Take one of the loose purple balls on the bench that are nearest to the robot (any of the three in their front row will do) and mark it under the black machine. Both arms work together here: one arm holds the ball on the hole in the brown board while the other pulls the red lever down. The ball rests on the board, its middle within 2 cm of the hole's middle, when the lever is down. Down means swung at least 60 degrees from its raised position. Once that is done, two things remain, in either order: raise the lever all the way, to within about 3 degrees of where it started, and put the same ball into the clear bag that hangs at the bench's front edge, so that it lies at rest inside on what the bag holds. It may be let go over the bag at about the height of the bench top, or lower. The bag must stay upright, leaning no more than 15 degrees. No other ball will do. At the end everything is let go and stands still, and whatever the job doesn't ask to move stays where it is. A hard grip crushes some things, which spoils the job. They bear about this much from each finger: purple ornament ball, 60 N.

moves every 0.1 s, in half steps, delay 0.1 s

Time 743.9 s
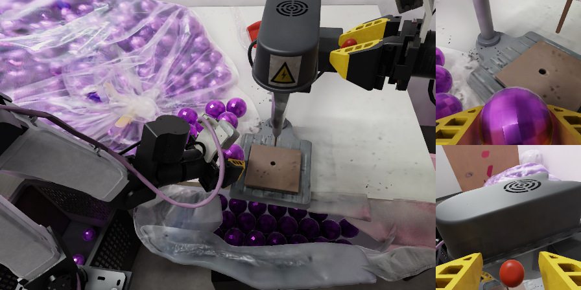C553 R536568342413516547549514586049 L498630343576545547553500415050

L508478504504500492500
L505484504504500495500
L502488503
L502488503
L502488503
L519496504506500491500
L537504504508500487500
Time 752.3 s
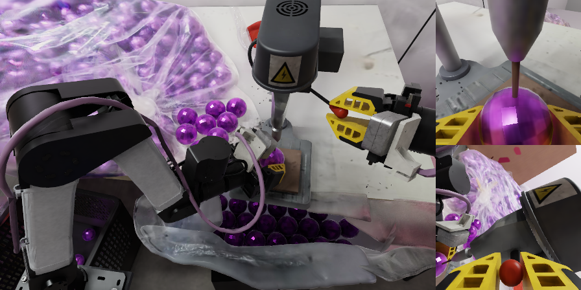C553 R532582325412507548516411543017 L519635344582528550552500415050

R497504492537496487500 L487544495491500516500
R497498492528496491500 L487544495491500516500
R497494495520496494500 L487544495491500516500
R497492495514496495500 L487544495491500516500
R497490495512496496500 L487544495491500516500
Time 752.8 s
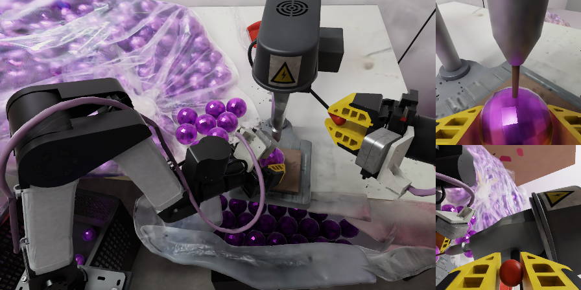C553 R532584324413506548511406532017 L519635344582528550552500415050

R497490495511496498500 L487544495491500516500
R497490495511496498500 L487544495491500516500
R497490495511496498500 L487544495491500516500
R497490495511496498500 L487544495491500516500
R497490495511496498500 L487544495491500516500
R497490495509496499500 L487544495491500516500
R497490495509496499500 L487544495491500516500
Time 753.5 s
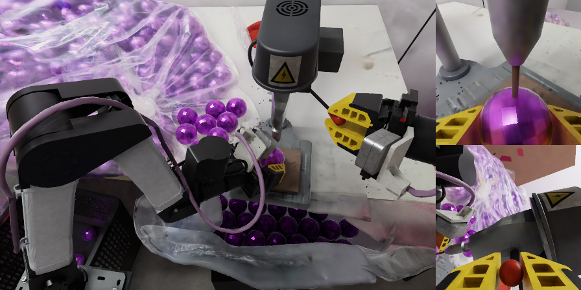C553 R532584324412506548510405531017 L519635344582528550552500415050

R497490495509496499500 L487544495491500516500
R497490495507496500500 L487544495491500516500
R497490495507496500500 L485544496491500516500
R497490495507496500500 L487544495491500516500
R497490495507496500500 L487544495491500516500
R497490495507496500500 L487544495491500516500
R497490495507496500500 L487544495491500516500
R497490495507496500500 L487544495491500516500
R498490497507496500500 L487544495491500516500
R499480498490498507500 L487544495491500516500
R499472503476498514500 L487544495491500516500
R500462507460500520500 L487544495491500516500
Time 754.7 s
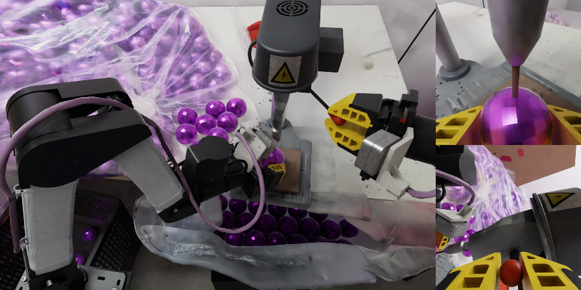C553 R532584324412506548510405531017 L519635344582528550552500415050

R501456512448500526500 L487544495491500516500
R503454515442502528500 L487544495491500516500
R502454518440502529500 L487544495491500516500
R504456519438504530500 L487544495491500516500
R504458524437506529500 L487544495491500516500
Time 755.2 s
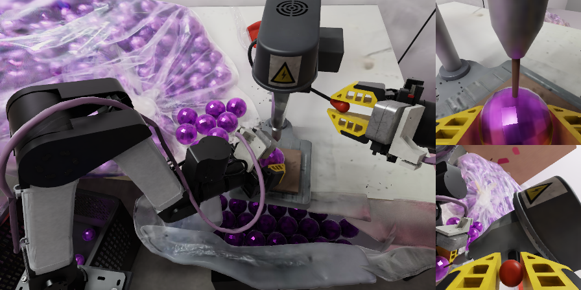C553 R532578326412508547522420555017 L519635344582528550552500415050

R505462525437506529500 L487544495491500516500
R507464527437508529500 L487544495491500516500
R506468530437508529500 L487544495491500516500
R508470533434510528500 L487544495491500516500
R509472535434510528500 L487544495491500516500
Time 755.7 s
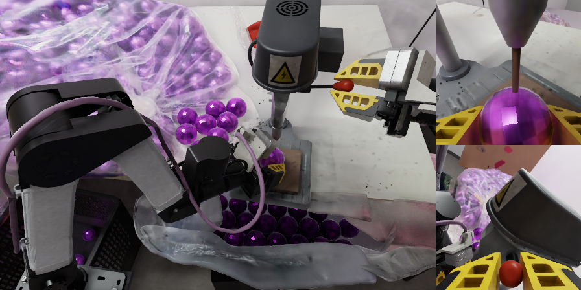C553 R533573330412510546533445576017 L519635344582528550552500415050

R509476535434510528500 L487544495491500516500
R511480536434512528500 L487544495491500516500
R510482539434512528500 L487544495491500516500
R511486541433514527500 L487544495491500516500
R512490538435514525500 L487546495491500516500
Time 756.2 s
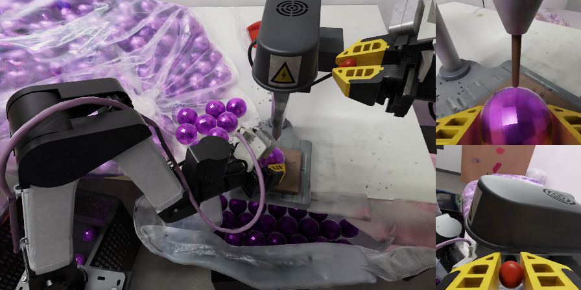C553 R534569336411512545541476588017 L519635344582528550552500415050

R510494532446512520500 L487546495490500517500
R509496528452512518500 L487544495491500516500
R509498528454512517500 L487544495491500516500
R510500529452512518500 L487544495491500516500
R508500526457512515500 L487544495491500516500
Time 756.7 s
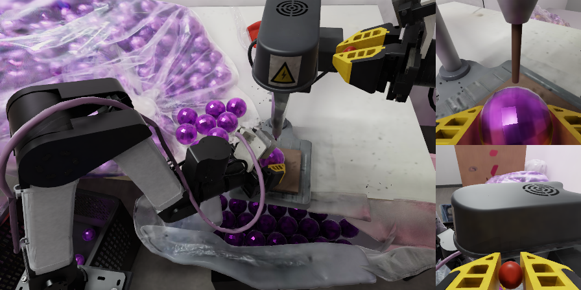C553 R535568340412513545545497589017 L519635344582528550552500415050

R508502526453512516500 L487544495491500516500
R510502525449512518500 L487544495491500516500
R509504523454512515500 L487544495491500516500
R507504517465510512500 L487544495491500516500
R506504513471510508500 L487544495491500516500
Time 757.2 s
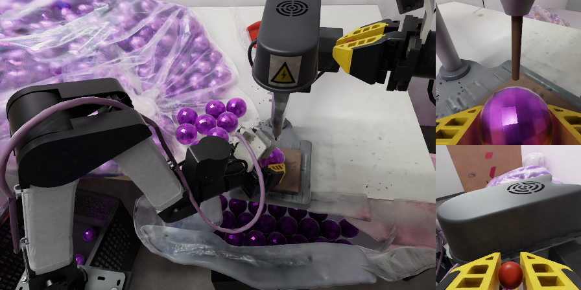C553 R535567342412514545547512588017 L519635344582528550552500415050

R506504513476508507500 L487544495491500516500
R507504510477508506500 L487546495490500517500
R507504510477508506500 L487544495491500516500
R506506513479508505500 L487544495491500516500
R506506513479508505500 L487544495491500516500
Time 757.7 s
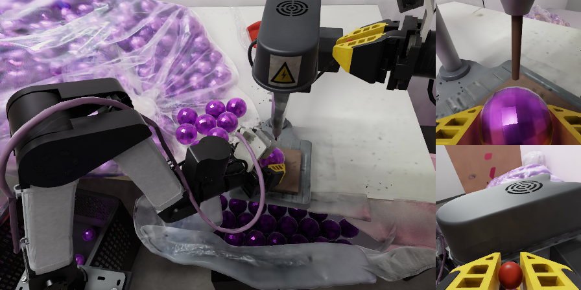C553 R535567342412514545547516587017 L519635344582528550552500415050

R505504511481508504500 L487544495491500516500
R506504513481508504500 L485544496491500516500
R506506513481508504500 L487544495491500516500
R508504512481508504500 L487544495491500516500
R508504512481508504500 L487544495491500516500
R505506511481508504500 L487544495491500516500
R506504513481508504500 L487544495491500516500
R508504512481508504500 L487544495491500516500
R508504512481508504500 L487544495491500516500
R506504513481508504500 L487544495491500516500
R505504511481508504500 L487544495491500516500
R508506512481508504500 L485544496491500516500
R508504512481508504500 L487544495491500516500
R505506511481508504500 L487544495491500516500
R505504511481508504500 L487544495491500516500
R506504513481508504500 L487544495491500516500
R508506512481508504500 L487544495491500516500
R506504508490506500533 L487514495495500511500
R505504504501504494533 L488484496499500503500
R505506504503504493519 L488478496
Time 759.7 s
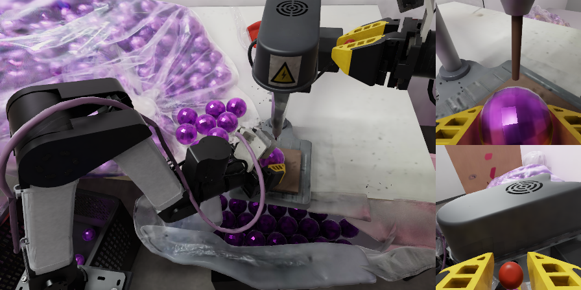C553 R535567342412514545547515587048 L519635344582529550552500415050

R508504504499506496500 L476474483
R509506503494506499500 L466468472
R520506501492506498500 L457464452498494504500
R532506500490508500500 L457462437495490506500
R546504493488508501500 L462462427491486511500
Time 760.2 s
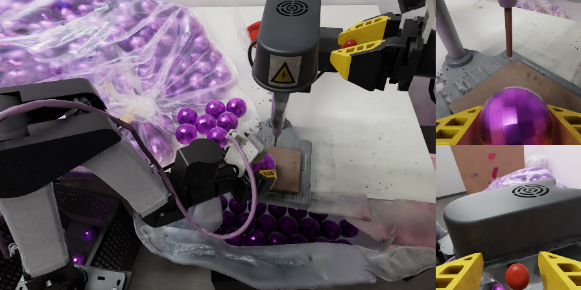C553 R536566341411513543545509589048 L512633336579537549553501415050

R556502486486508500500 L462464431489480512500
R544502487486508500500 L468472457491480508500
R539502483486506500500 L464496459489478512500
R539502478484504501500 L460514452485476517500
R535504483484504501500 L467508462489478512500
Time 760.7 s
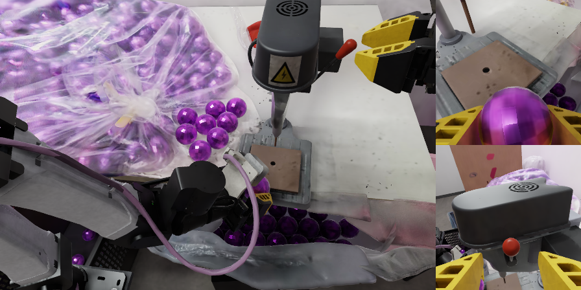C553 R543565338412513545546508588048 L507632322570549551558501419050

R530504487484506501500 L475514471490478510500
R520508486484504501500 L479524488490476507500
R519508489482506502500 L487524492491478504500
R518506495485506503500 L498520497494482502500
R513506498485506503500 L508510504495484496500
